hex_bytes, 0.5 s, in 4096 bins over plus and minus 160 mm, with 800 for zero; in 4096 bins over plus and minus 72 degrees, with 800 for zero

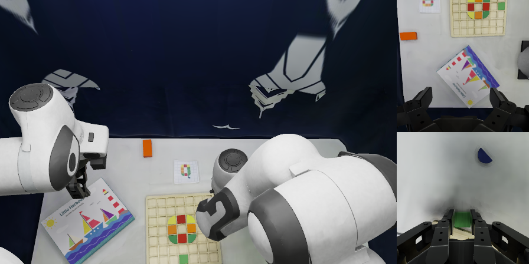R 81 1083 335, -1 100 0, 44 0 -90, 24. L -267 805 315, 1 100 -3, 5 -3 -100, 85. Camera 1103, 0 88 48, 100 0 0

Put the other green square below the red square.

79C81B6E47FF80181CDD1800800800800800800005
